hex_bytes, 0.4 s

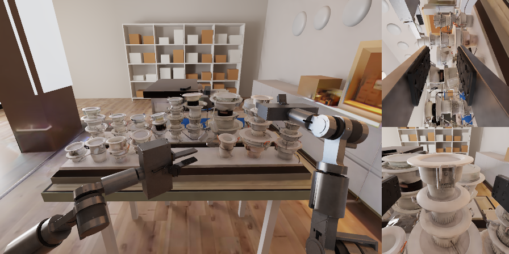R 326 203 732, -1 10 100, 100 1 1, 93. L 4 318 526, 83 0 56, -1 100 0, 26. Base. Camera 487, 0 38 93, 100 1 0

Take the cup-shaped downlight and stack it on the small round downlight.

805A5A4AC7FF71B7FE002800800800800800800BAC800800800
